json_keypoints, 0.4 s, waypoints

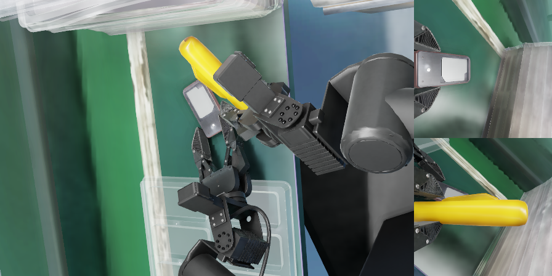R 295 52 118, 38 62 -69, 44 -78 -46, 37. L 269 172 21, 86 10 -50, 11 -99 0, 54. Camera 246 -296 898, 1 49 -87, -40 -80 -45
{"right": {"points": [249.8, -22.0, 200.2, 282.9, 74.1, 130.5, 307.5, 30.3, 104.6]}, "left": {"points": [166.1, 160.9, 80.9, 273.4, 135.7, 20.8, 265.3, 209.2, 21.0]}}

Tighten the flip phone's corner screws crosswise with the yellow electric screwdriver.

{"right": {"points": [244.1, -15.4, 206.0, 278.5, 59.9, 117.3, 285.3, 29.1, 100.9]}, "left": {"points": [166.3, 160.4, 81.6, 272.9, 141.4, 21.5, 266.2, 202.5, 21.7]}}
